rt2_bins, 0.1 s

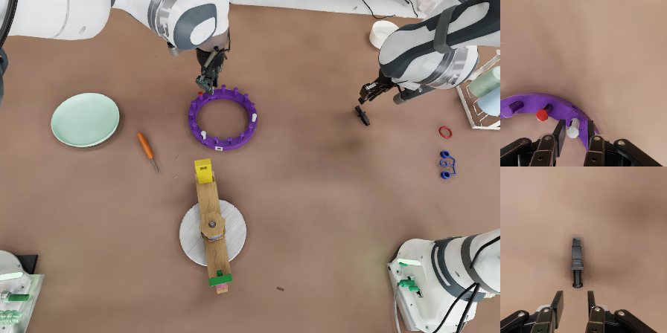R 506 -456 68, 9 4 -100, -40 92 0, 32. L 542 38 49, -1 1 -100, 91 -42 -1, 29. Camera -3 7 706, 38 -11 -92, -4 -99 10

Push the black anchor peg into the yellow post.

0 128 128 128 128 128 128 164 128 128 138 128 128 117 172
